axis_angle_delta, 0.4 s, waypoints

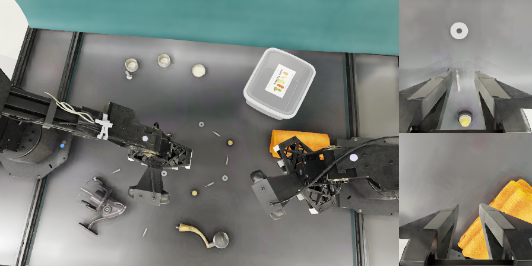R -38 -220 119, 0 0 -100, 85 53 0, 19. L -14 95 29, 0 3 -100, 4 100 3, 20. Camera -118 -21 722, 26 4 -96, 10 -99 -1

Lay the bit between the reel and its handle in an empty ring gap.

right position: 0.0 0.0 0.0; rotation: 0.33 0.11 -0.94 0.1; gripper: 2.0
left position: -16.7 2.0 1.4; rotation: -0.07 0.02 -1.00 13.9; gripper: 2.0
